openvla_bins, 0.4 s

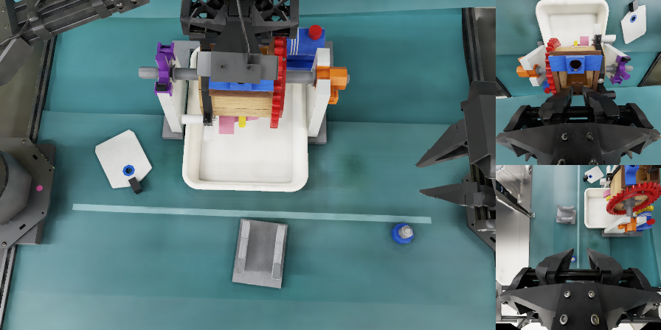R 230 14 549, -56 22 80, 3 -96 29, 30. L -10 -178 643, -1 23 97, -100 -4 0, 18. Camera 785, -1 -30 -95

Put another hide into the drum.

128 128 128 128 128 128 114 128 128 129 128 128 128 16
